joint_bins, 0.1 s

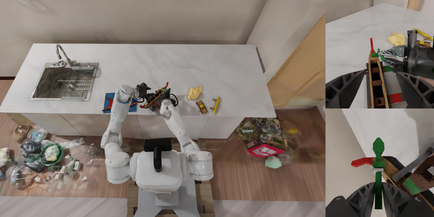R joints -61 -88 63 -79 126 -33 -22, 644 -33 136, 91 11 -39, -40 41 -82, 10. L joints 42 -66 -67 -80 -2 49 -58, 590 60 215, 45 -66 -60, -83 -56 0, 49. Camera -182 -29 1351, 48 1 -88, -2 -100 -2

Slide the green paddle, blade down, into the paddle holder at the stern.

128 128 128 129 128 129 129 0 128 128 128 128 128 128 128 167
